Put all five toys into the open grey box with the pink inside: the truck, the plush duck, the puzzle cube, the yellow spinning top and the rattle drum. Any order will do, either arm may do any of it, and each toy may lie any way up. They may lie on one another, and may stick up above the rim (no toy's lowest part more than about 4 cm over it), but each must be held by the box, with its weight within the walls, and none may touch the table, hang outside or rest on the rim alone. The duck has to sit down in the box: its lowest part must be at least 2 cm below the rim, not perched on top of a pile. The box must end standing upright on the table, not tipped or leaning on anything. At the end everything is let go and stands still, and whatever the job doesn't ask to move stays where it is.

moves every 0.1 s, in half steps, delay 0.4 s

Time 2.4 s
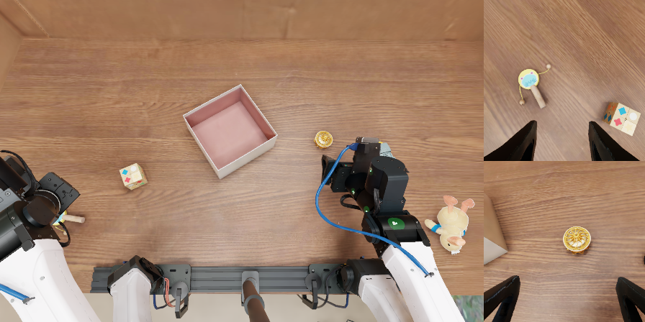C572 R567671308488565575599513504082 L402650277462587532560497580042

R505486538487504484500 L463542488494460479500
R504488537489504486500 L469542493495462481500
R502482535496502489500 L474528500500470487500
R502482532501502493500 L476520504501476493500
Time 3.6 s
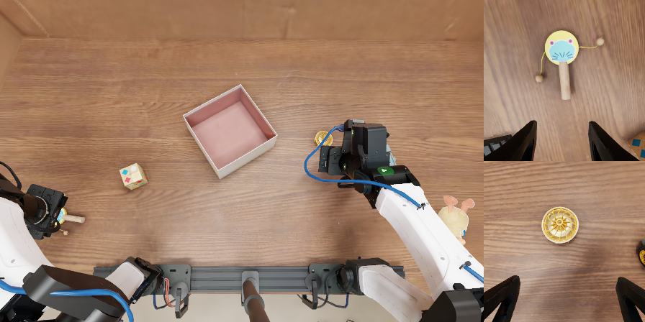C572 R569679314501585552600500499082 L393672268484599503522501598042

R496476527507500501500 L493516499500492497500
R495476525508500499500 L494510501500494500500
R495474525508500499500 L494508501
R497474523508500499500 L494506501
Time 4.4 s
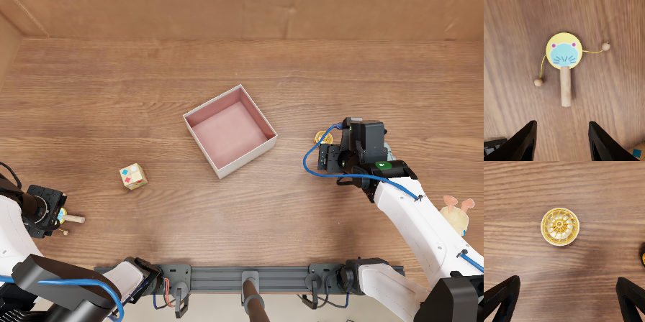C572 R569680315501587550600500499082 L392675268486599502517501598042

R495472525508500499500 L494506501
R496478517507500501500 L496504499
R498488509 L496504499
R498492506 L496504499
R498492506 L496504499
R498492506 L496504499
R498492506 L496504499
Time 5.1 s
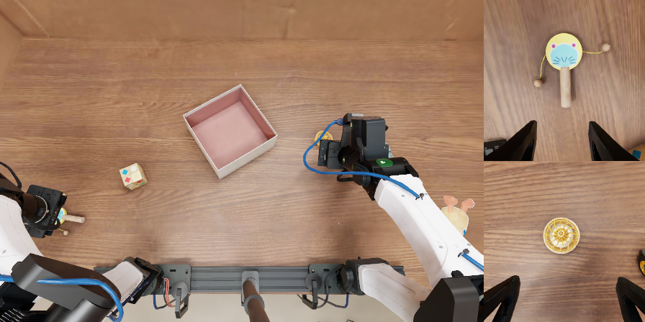C572 R569678317501585552600500499082 L391675268485599502517501599042

R498492506 L498504499
R498492506
R499494504
R499496504
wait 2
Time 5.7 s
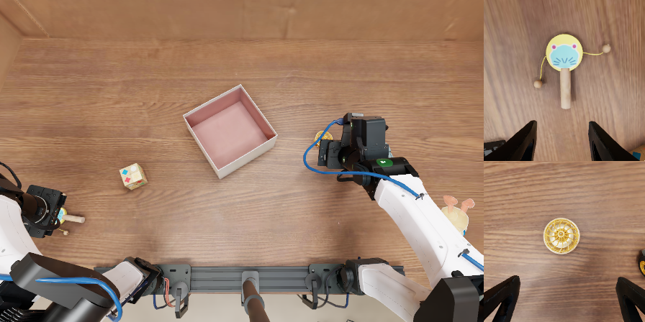C572 R569677318501585553600500499082 L391676268486599502516501599042

R492518519
R485538537
R487560541
R494564533
R497554529
R499536517
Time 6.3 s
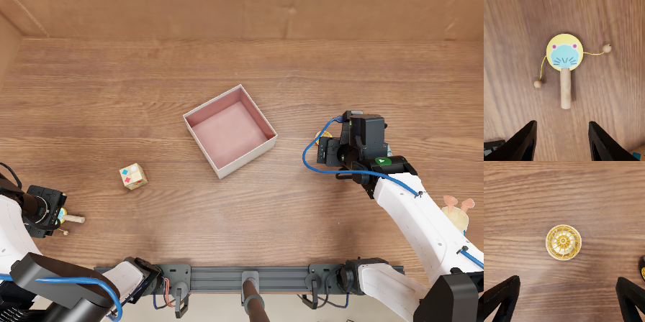C572 R567679322500584555600501499082 L391676268485599501516501599042

R501530514
R501526514
R501528514
R502526510
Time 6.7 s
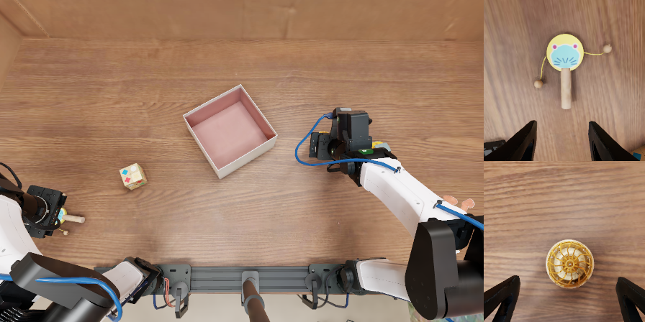C572 R566688327500584554600501499082 L391676268485599501516501599042

R504518508
R504516508
R504518508
R504520508
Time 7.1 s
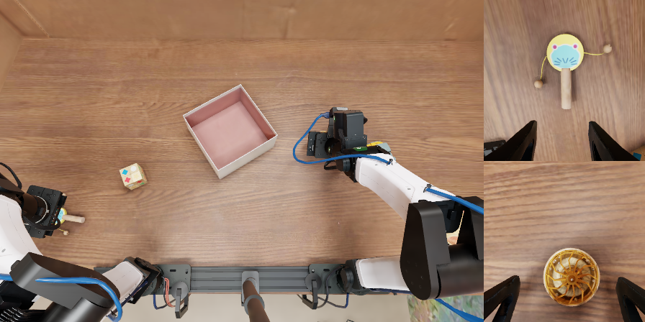C572 R565692330500584554600501499082 L391676268485599501516501599042

R505520504
R505514504
R504508501
R506506499
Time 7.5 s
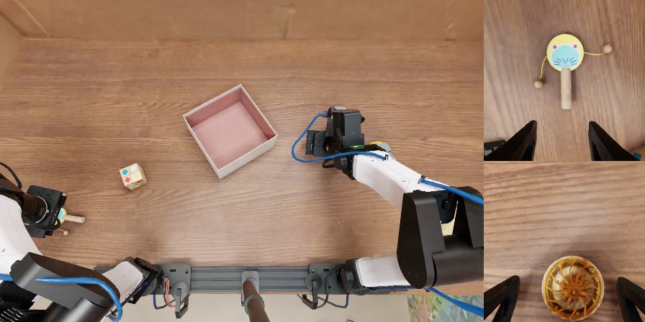C572 R565694331500584554600501499082 L391676268485599501516501599042

R506504499
R506504499
R506504499
R506504499
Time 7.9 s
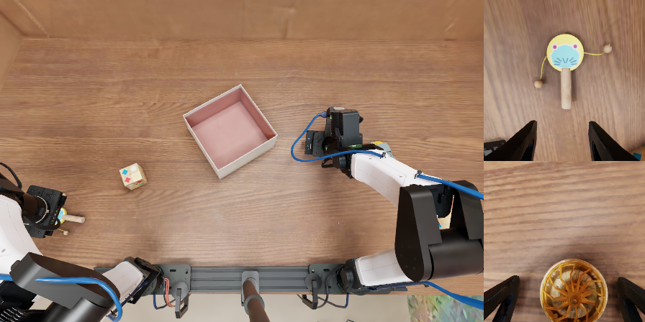C572 R565696332500584554600501499082 L391676268485599501516501599042

R506504499
R506504499
R506504499
R503504500
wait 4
R503502500498500499460
R501500498498500499460
R501500498500500500473
R501498498500500500483
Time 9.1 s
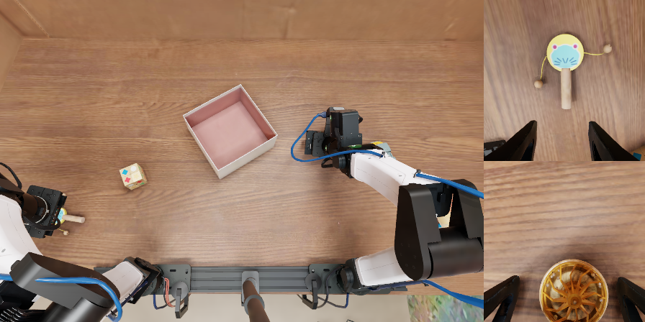C572 R565696332500585553600500499082 L391676268485599501516501599042

R501498498500500500483
R501498498500500500483
R499484504503500500490
R498468512
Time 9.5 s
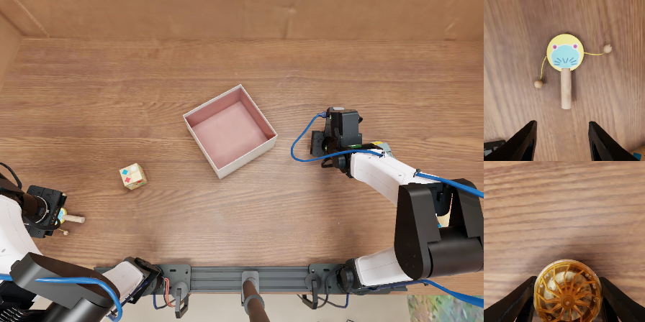C572 R565696332500585553600500499051 L391676268485599501516501599042

R492446516506500499490
R487424523510500500490
R465404521510504500490
R438390522510506503490
R432408520510508503490
R449432515510510503490
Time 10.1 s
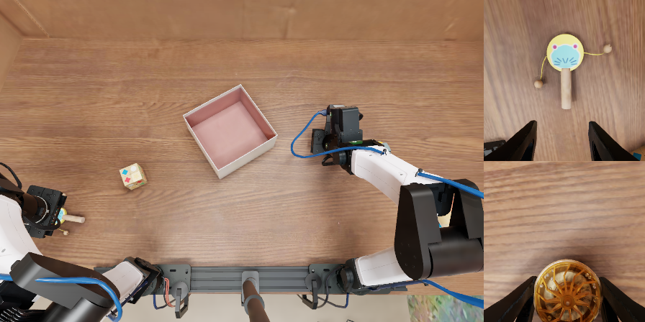C572 R566694332501586552600499499051 L391676268485599501516501599042

R468454505506512502490
R476464501504510501490
R476466504504508501490
R477470502504506501490
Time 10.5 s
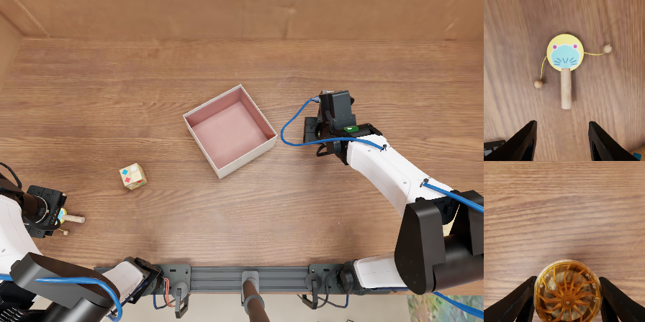C572 R556681336502585553600499498051 L391676268485599501516501599042

R480476502
R482480500
R480482499500504500490
R482484500
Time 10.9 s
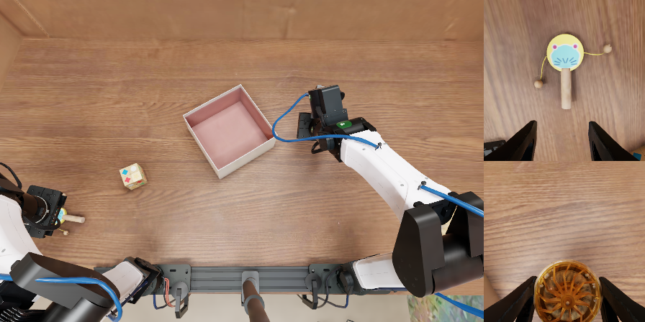C572 R553678336504585553600499494051 L391676268485599501516501599042

R486488501
R493496499
R495500496
R494500498
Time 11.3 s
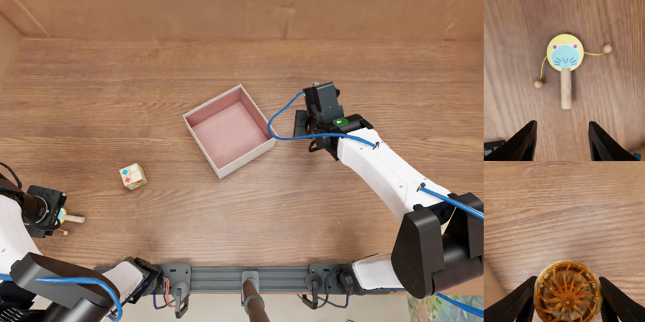C572 R551675336505585553600499493051 L391676268485599501516501599042

R494500498
R493498497
R494498498
R494498498
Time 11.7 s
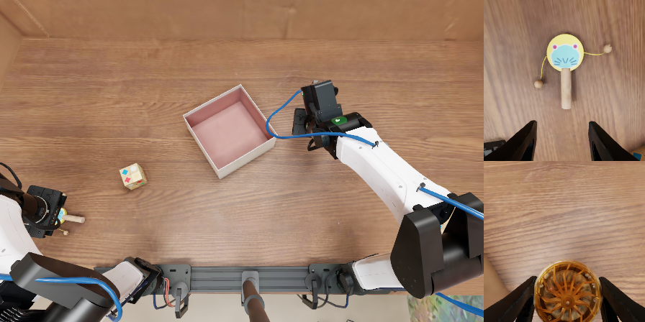C572 R550675337505584553600499492051 L391676268485599501516501599042

R494498498
R494498498
R493498497
R493498497
R494498498
R469484503501502498490
R444468511503506497490
R446468513504508498490
R443466516504510498490
R443466513501512498490
R438466516503512500490
R432464517504512501490
R431466519504512501490
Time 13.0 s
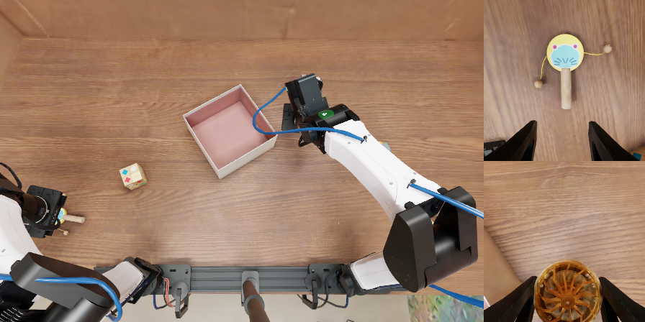C572 R543671338507584553600498491051 L391676268485599501516501599042

R445474514504510501490
R442474515504510501490
R437474514503512500490
R424476518504512501490
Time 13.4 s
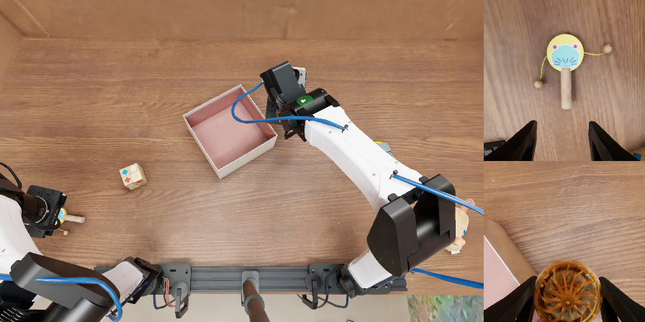C572 R530665341510584553599497488051 L391676268485599501516501599042

R422482517504512501490
R428492516504512501490
R433500515504512501490
R454504509503508500490
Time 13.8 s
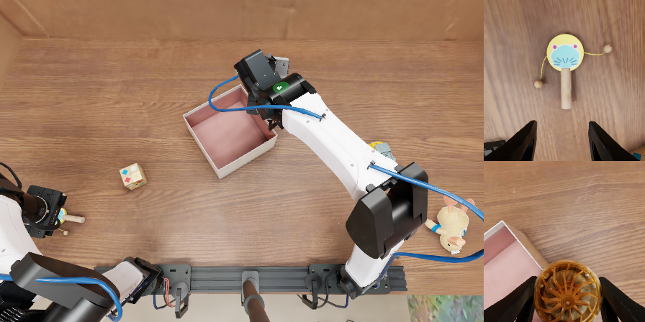C572 R519661344511584553599497484051 L391676268485599501516501599042

R469518506503506500490
R480526502500506500490
R483530502
R482528500
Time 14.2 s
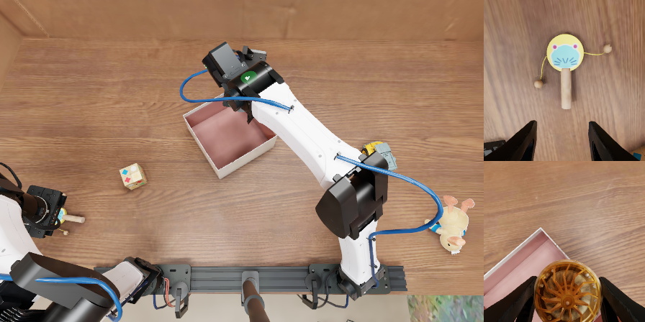C572 R509660347513584553598497481051 L391676268485599501516501599042

R483524499
R484520497
R488522496498502499490
R489528494
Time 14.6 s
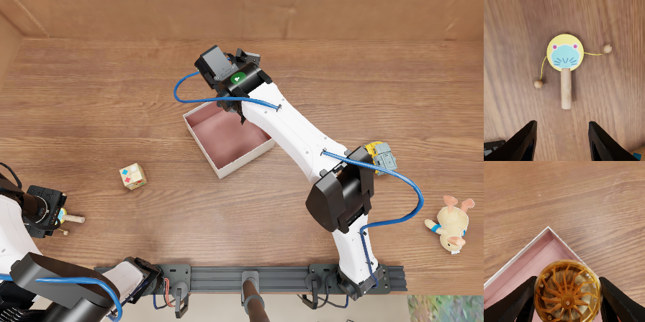C572 R506665348514584552598497479051 L391676268485599501516501599042

R488526496
R487520494
R489516494
R491512492
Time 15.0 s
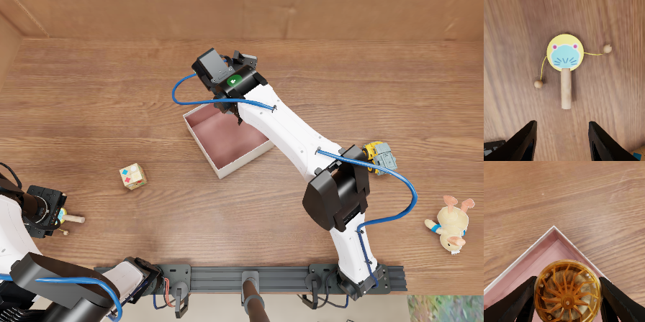C572 R504667349513584553598498478051 L391676268485599501516501599042

R493512492
R495510493
R495510493
R495510493
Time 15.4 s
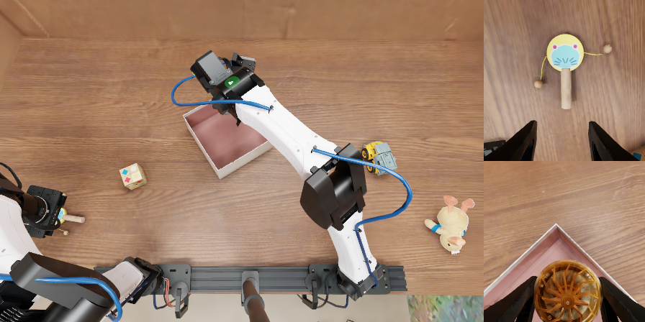C572 R504669349513584552597499478051 L391676268485599501516501599042

R495510493
R495510493
R495510493
R495510493
R495510493
R498508496
R501506498
R503504500
R503504500
R501504498
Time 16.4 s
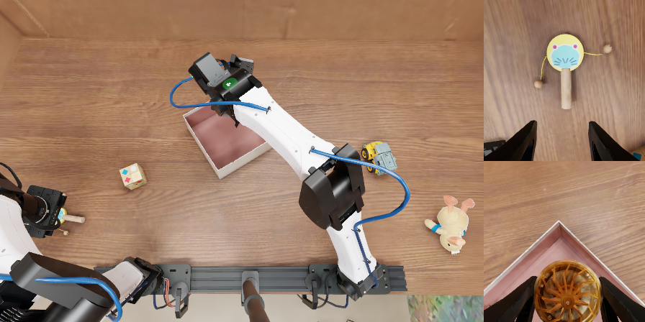C572 R502670348513584552598498478051 L391676268485599501516501599042

R501502498
R501502498
hold
R492512504 L490518502
R482524506 L482536503
R482548506 L482562500500498497500
R488560506 L485576496
R498544499 L494554495
R510556490495500496490 L499542494
R509560492 L496532499
